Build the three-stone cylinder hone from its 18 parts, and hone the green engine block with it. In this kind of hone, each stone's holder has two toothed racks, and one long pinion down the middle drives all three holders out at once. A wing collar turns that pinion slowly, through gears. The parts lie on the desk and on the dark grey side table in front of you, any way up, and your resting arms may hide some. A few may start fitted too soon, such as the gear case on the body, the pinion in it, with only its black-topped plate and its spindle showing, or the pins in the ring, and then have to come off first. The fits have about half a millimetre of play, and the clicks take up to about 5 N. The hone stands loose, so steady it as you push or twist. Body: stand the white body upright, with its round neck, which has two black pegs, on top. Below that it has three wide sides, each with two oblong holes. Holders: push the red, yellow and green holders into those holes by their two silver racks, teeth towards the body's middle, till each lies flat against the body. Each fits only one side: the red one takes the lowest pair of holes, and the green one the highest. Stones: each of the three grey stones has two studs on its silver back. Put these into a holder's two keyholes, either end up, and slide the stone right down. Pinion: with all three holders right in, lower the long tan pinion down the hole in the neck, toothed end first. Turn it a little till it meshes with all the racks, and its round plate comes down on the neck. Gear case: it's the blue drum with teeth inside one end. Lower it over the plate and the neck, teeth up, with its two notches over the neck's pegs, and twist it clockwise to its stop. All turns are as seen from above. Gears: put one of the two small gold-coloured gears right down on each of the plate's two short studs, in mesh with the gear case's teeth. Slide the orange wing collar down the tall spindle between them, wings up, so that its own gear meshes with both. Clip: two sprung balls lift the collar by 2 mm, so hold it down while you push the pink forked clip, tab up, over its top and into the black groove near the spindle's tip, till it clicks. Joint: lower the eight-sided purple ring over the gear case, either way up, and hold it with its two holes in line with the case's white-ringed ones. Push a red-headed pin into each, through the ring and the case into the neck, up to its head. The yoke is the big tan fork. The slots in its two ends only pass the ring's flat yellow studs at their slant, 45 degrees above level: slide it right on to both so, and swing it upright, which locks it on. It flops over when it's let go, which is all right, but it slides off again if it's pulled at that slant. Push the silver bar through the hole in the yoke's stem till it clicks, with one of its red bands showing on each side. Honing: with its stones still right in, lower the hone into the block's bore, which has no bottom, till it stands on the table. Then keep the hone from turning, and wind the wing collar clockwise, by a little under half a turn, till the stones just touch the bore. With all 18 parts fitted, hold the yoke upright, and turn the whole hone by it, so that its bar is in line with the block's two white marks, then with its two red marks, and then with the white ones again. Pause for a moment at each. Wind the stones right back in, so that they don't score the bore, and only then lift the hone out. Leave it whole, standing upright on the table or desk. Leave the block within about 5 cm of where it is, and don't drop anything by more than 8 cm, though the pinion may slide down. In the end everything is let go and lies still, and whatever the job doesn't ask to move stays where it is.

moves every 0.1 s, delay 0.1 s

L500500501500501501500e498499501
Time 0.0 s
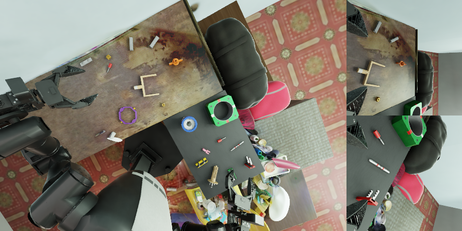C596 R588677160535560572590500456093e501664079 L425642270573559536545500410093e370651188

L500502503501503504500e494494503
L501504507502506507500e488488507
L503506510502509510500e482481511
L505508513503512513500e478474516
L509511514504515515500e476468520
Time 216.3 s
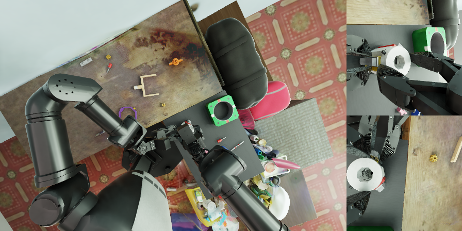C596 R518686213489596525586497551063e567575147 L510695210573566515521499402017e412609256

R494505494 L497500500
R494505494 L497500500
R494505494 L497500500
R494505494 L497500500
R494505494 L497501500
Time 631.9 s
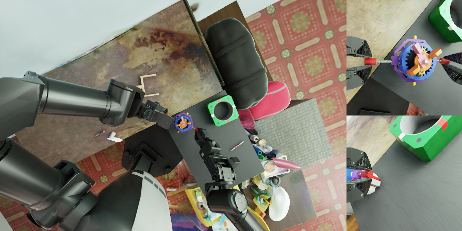C596 R531685213475584549459537417014e580606108 L490687232536591480457498410013e419556247

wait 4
L500500500499501498490
L500501501499501498490
L499501501499500498490
hold
L499501501499501499490
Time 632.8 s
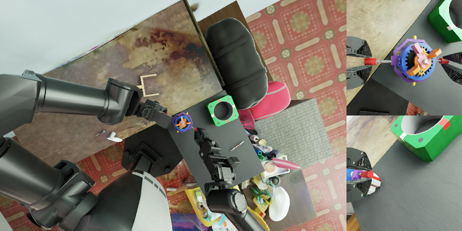C596 R530684213475584549459537416014e580606109 L490687232537590479456498410013e417557248

L500502501
L500503502
L499503501499500499490
L499502501
L500502500
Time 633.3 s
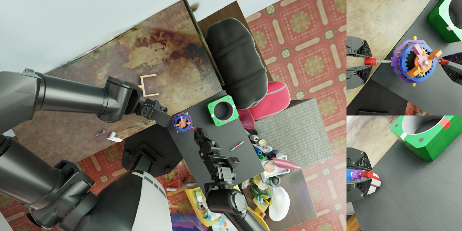C596 R530684213475583549459537416014e580606109 L490688233539590478455497411013e416558249

hold
L501501499
L502500499
L503500499
L503501500
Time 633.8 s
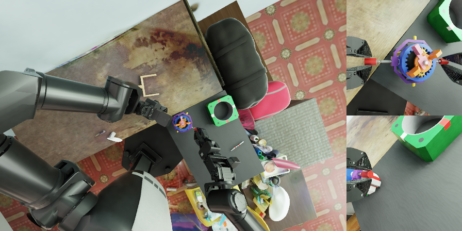C596 R530684213475583549459537416014e580606109 L490688232539589477455497411013e416558249

hold
hold
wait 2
L501499499501501500490
L502499499
L502499498501501501490
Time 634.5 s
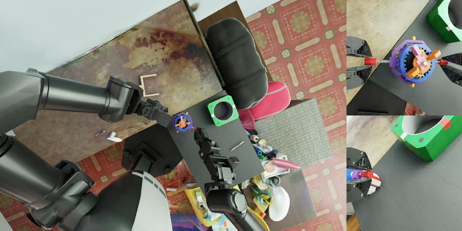C596 R530684213475583549459537416014e580606109 L491688232539590478455497411013e417558249

L502499499
L502500499501501502490
L501500499
L502499499
R501500499500501501490 L501499499
